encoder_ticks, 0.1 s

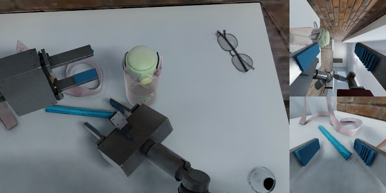R joints 121 -104 19 58 -24 -28 -125, 446 103 27, 66 62 -43, 69 -72 1, 73. L joints -105 -74 109 -99 -96 53 -24, 471 111 224, 31 -95 0, 1 0 100, 74. Camera 81 23 870, 44 -2 -90, -6 -100 0
3420,867,2261,2709,1779,1733,623,73,855,1204,3287,918,959,2649,1780,74

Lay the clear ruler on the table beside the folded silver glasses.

3434,855,2246,2656,1763,1768,656,74,855,1204,3287,918,959,2649,1780,74
